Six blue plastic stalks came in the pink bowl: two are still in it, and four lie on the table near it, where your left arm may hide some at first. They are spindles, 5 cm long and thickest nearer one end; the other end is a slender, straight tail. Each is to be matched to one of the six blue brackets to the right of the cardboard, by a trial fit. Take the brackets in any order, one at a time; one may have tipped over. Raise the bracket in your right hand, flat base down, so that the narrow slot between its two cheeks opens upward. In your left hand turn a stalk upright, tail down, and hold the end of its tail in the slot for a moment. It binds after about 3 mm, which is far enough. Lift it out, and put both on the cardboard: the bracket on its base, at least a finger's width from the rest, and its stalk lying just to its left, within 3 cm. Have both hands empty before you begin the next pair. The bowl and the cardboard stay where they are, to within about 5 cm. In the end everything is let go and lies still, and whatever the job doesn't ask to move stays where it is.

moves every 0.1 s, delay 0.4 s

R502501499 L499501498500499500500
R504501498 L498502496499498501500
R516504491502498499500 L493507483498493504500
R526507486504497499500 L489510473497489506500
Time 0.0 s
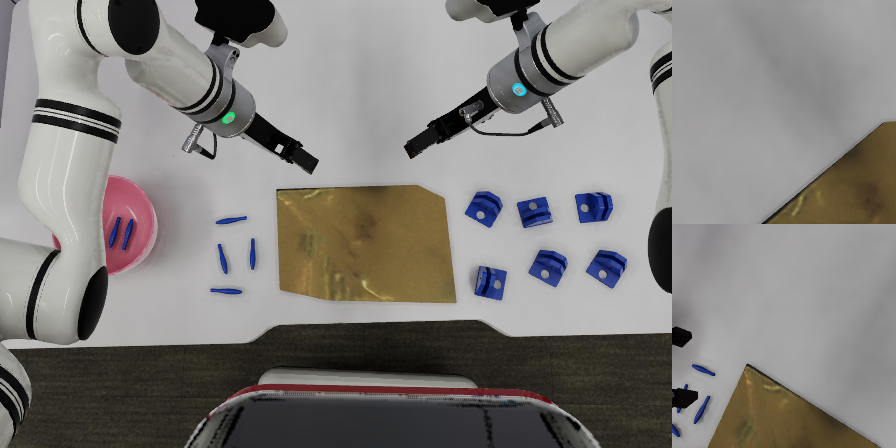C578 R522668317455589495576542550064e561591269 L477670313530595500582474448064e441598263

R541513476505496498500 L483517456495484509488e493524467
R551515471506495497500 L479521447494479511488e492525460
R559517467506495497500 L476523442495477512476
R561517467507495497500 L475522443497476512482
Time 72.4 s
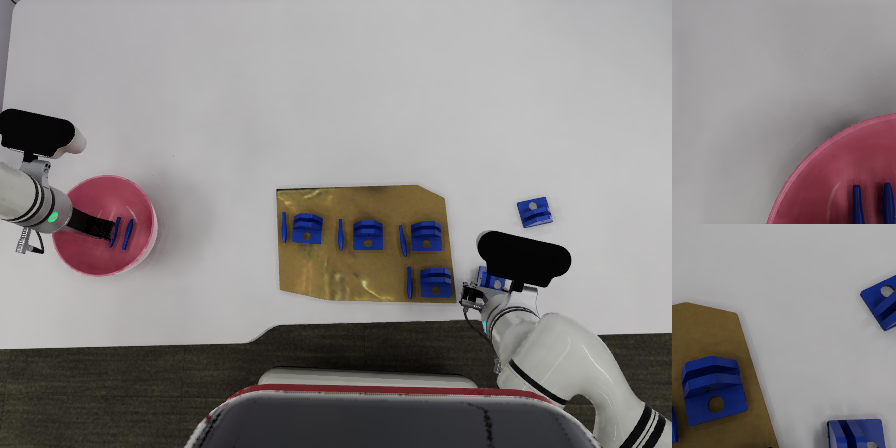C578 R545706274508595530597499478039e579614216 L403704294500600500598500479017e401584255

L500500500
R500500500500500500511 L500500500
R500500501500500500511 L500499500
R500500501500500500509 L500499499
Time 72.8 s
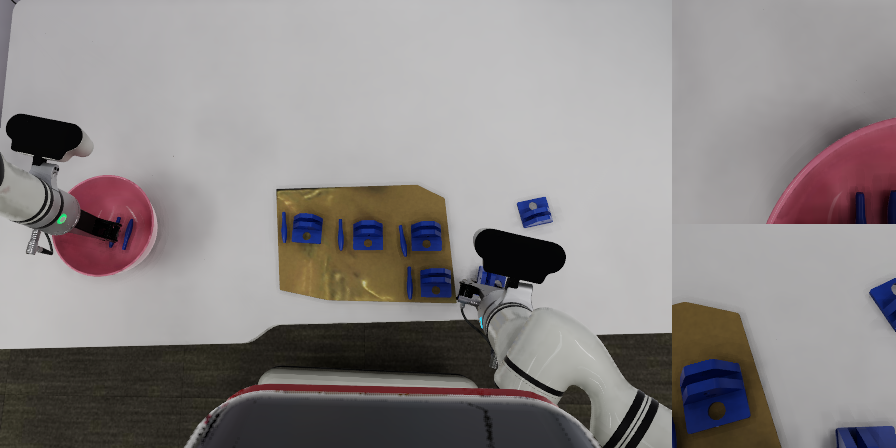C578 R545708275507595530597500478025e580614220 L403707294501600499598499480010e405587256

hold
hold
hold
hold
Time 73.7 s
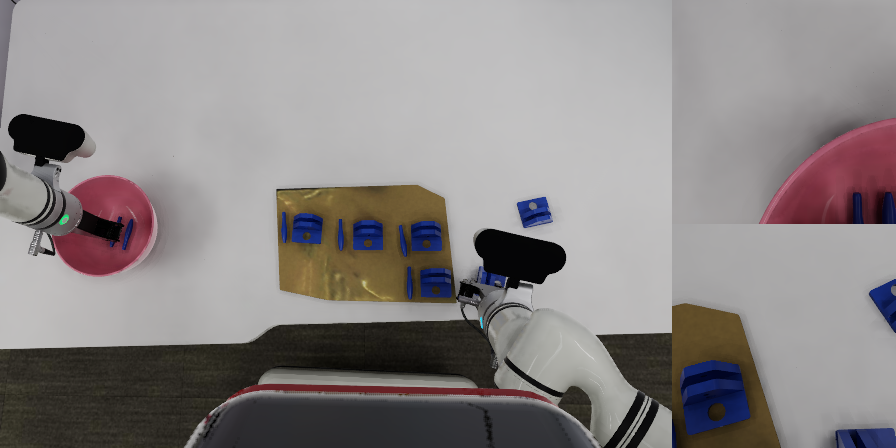C578 R545708275507595530597500478030e580614220 L404706294501600500598499480009e404587255

L500499500
L502499500
L502499501500499500508
L501500501500499500508
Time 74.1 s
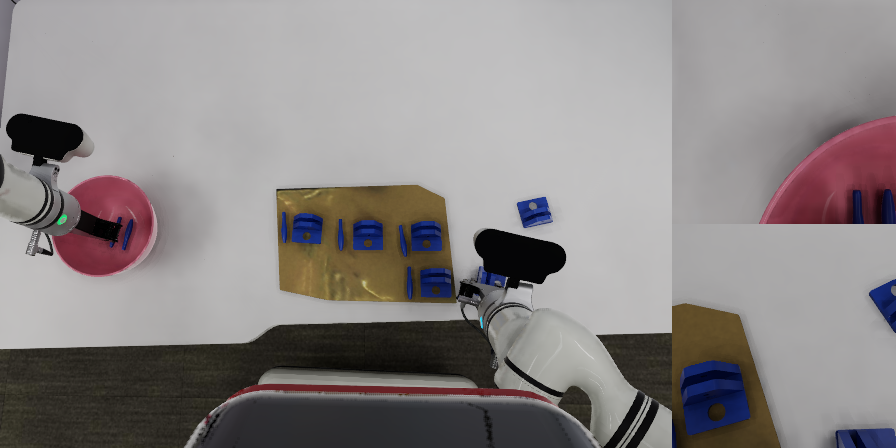C578 R545708275507595530597500478030e580614220 L404706294500600500598500480009e403586255

L500500501500500500506
L502500501
L502501502
L502502502
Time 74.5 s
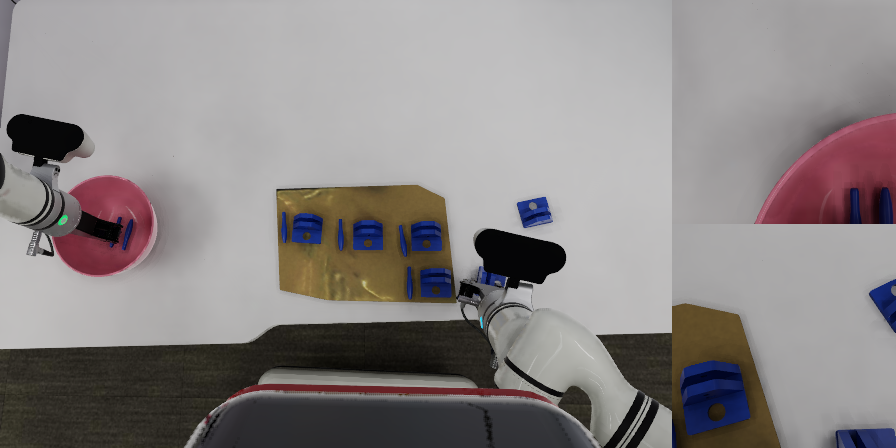C578 R545708275507595530597500478030e580614220 L404705294500600499598500480014e403586255

L502503501
L502502501
L501502502
L501502502
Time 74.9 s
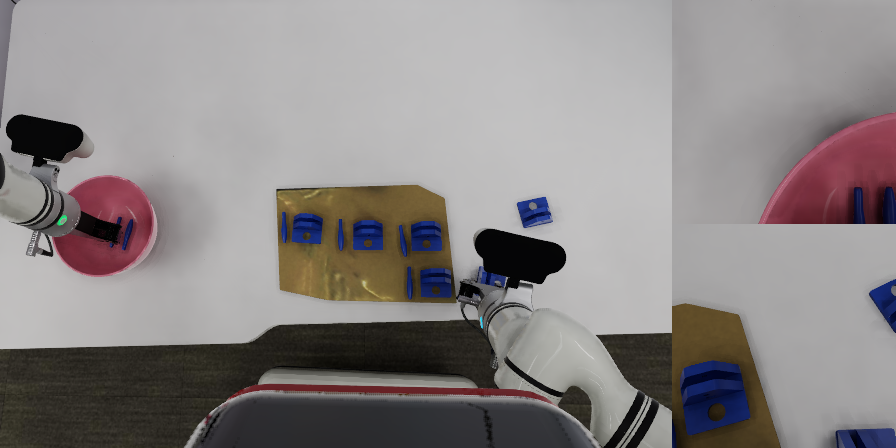C578 R545708275507595530597500478030e580614220 L404706294500600499598500480017e404587255

L501503502
L501503502
L501502502
L500500500
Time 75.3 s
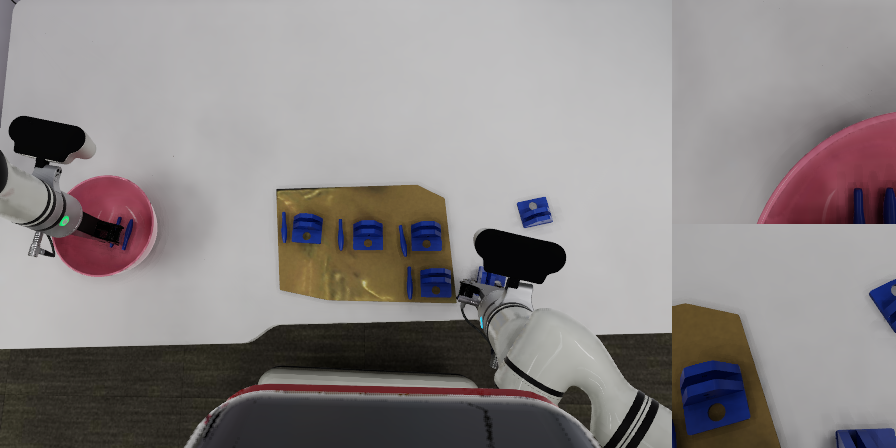C578 R545708275507595530597500478030e580614220 L404707293500600499598500480017e405587255

hold
L499499500
hold
hold
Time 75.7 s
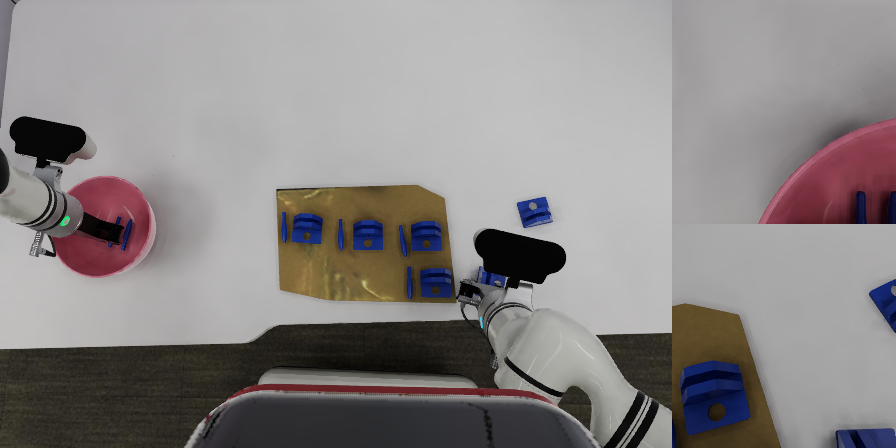C578 R545708275507595530597500478030e580614220 L404708294500600499598500480017e405588256

R500500500500500500485 L500500500500500500492
R500500500500500500485 L500501500500500500492
R500500500500500500476 L500501500500500500485
R500499500500500500481e505498509 L500501500500500500490
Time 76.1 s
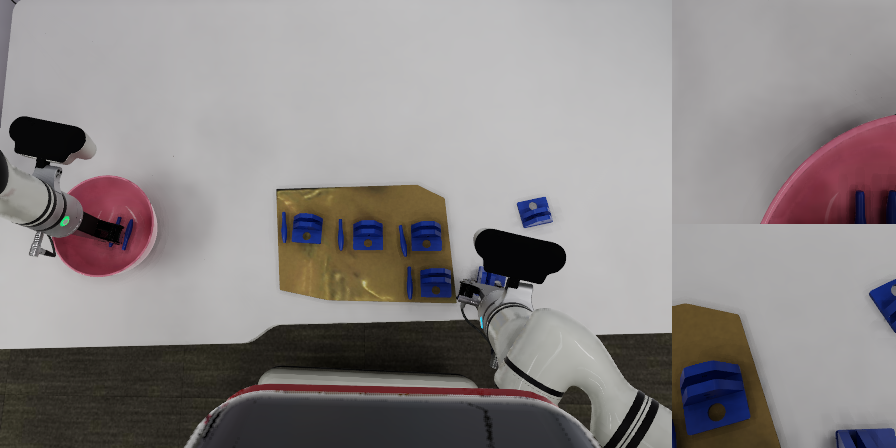C578 R545708275507595530597500478030e580614220 L404707294500600499598500480017e405588255

R500499500500500500482e505498509 L501501500500500500493
R502500501500499499482 L500501500500500500493
L500500500500500500493
hold
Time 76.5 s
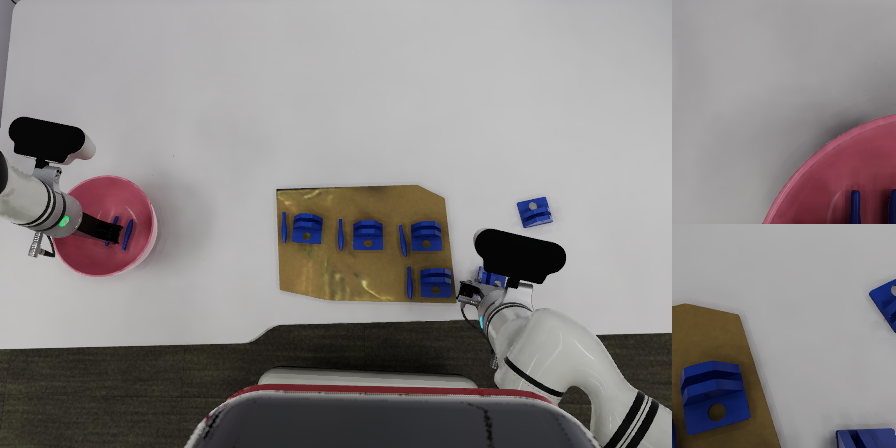C578 R545708275507595530597500477019e580613220 L403708294500600499598500480008e405588255

hold
hold
hold
hold
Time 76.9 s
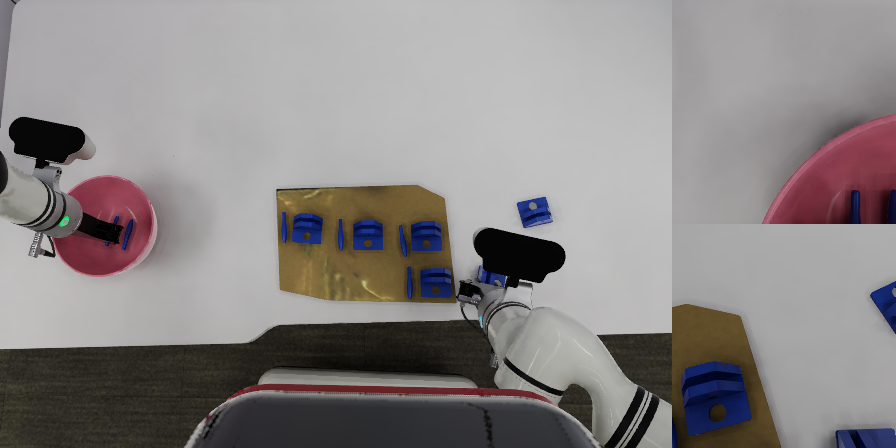C578 R545708275507595531598500478019e581613222 L403708294500600499598500480008e405588255

hold
hold
R501497500 L500498500
R500495500 L500495500
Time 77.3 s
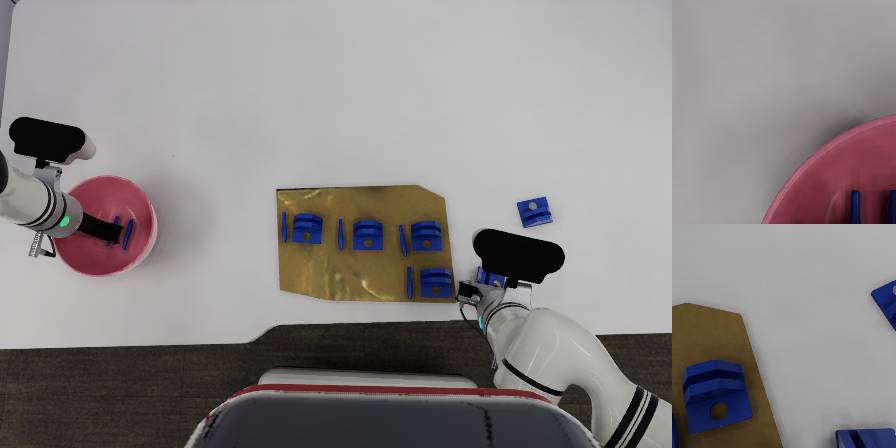C578 R545708275507595530598500478019e581613222 L403708294500600499598500480008e405588255

R500483500 L499480500
R500472500 L497468499
R498457502500495500490e516493510 L494449501
R497447501500490500490e518491516 L493437500
R490440506501477500490 L499429501499497499493
R486439508501468500490 L507426503499493496493
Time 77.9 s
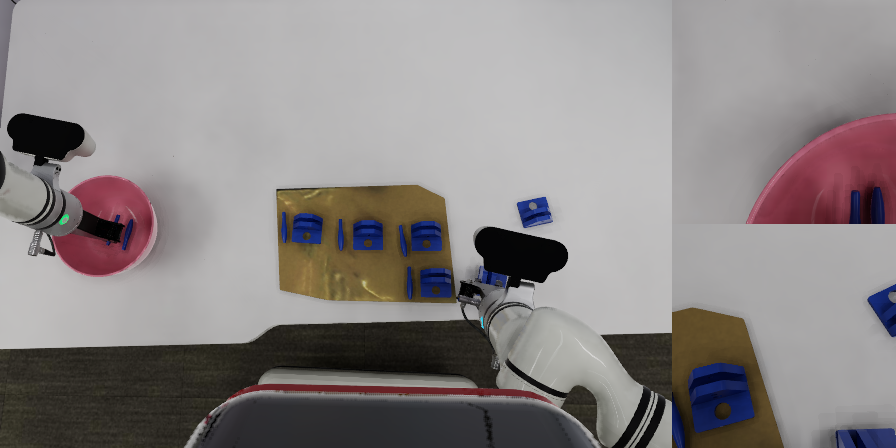C578 R544703275507595530598500478019e583612223 L405703293501600499598499481008e401583255

R481438511501460500490 L527425502497485488493e485464489
R480438511501454500490 L540425498493478482493e489473488
R478442511501452500490 L554430491487472476493
R479447511501452499490e511456548 L563434490484469473493
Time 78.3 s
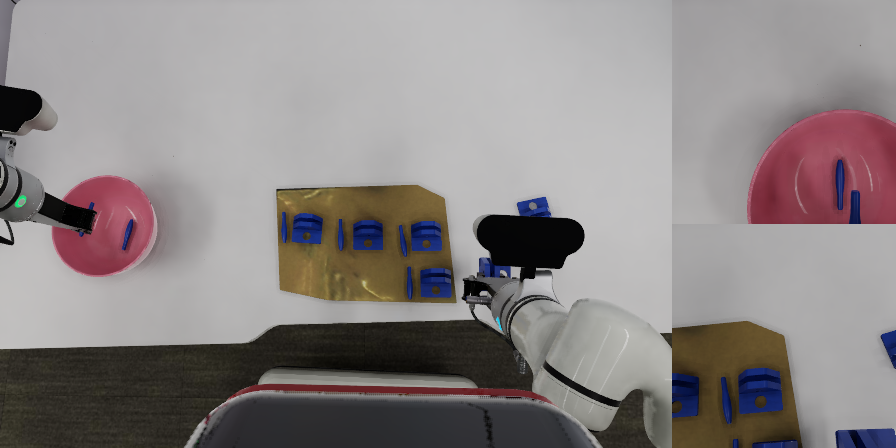C578 R541682275499595531600500502019e590608230 L407678293504600498599496484008e391567253

R477461511501452499490e505461538 L569447495482469473493
R477475509501453500490 L570460495480471473493
R478487510500455500490 L572478494477473472493
R477494512500456500490 L572489494476474472493
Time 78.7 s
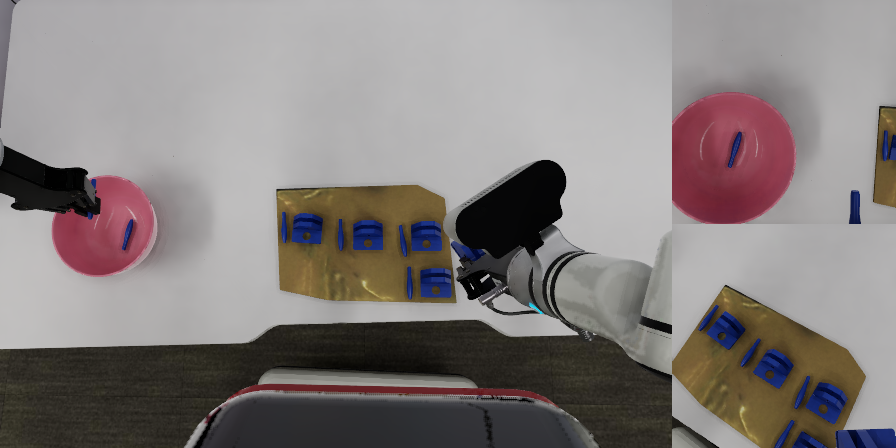C578 R532658279480595524578501563019e598594249 L426649292533594491593469521008e387557250

R479497510500462501490 L573497493473476472493
R481497508500469501490 L574499493472478471493e518560492
R486499503499481501490 L574500494471481471493e527565493
R490499501499490500490 L575500493470484470493
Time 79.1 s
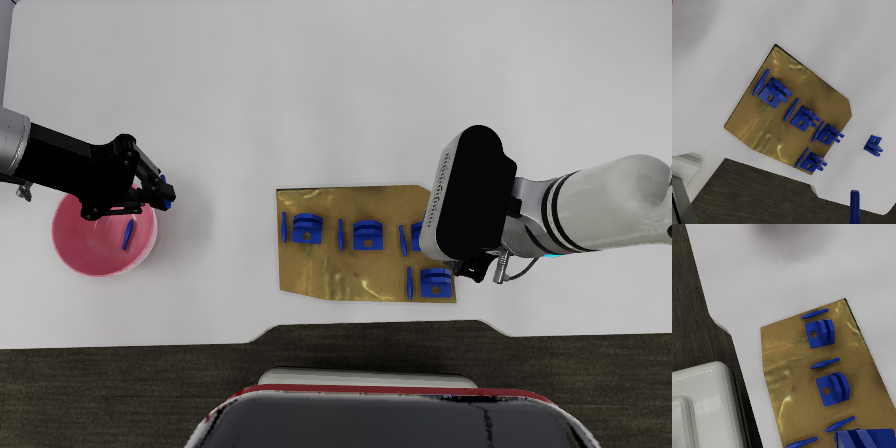C578 R523649282470595506518500598019e597582262 L455635290570571488558453566008e388563249

R496500499500496500490 L573500494473488472493
R497500499 L571500494476491474493
L559498494484494481493
L548498494490496487493
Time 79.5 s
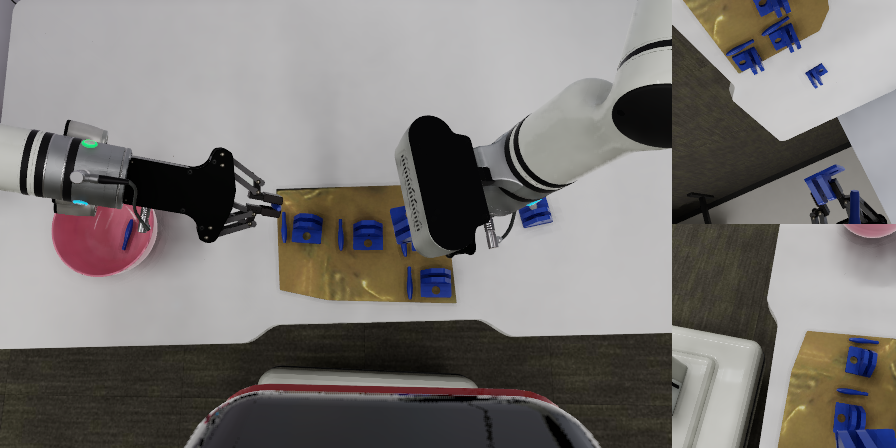C578 R517649285469595494480500598019e590577269 L483634287594534492518472594008e396584247

L528498499496497494493
L514501499
L504500501
hold
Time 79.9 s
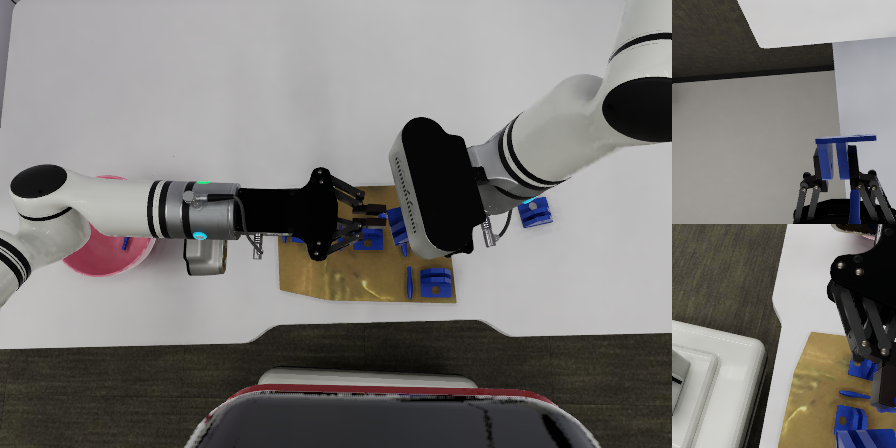C578 R516648285470595493477500597019e589577270 L508635285600503498502498600008e412601245

hold
hold
hold
L500500499
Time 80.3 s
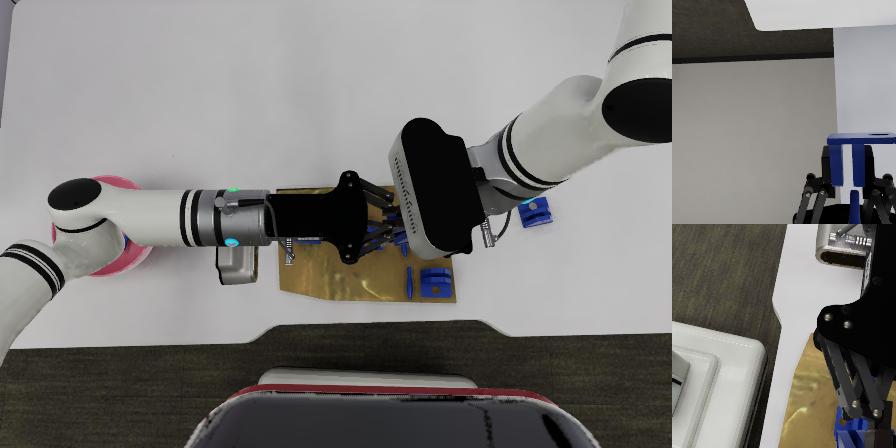C578 R516649285470595493478500597019e589577270 L514634285600500500500500600008e416604245

L500500498
L500500498
L500501498
hold
L500500498
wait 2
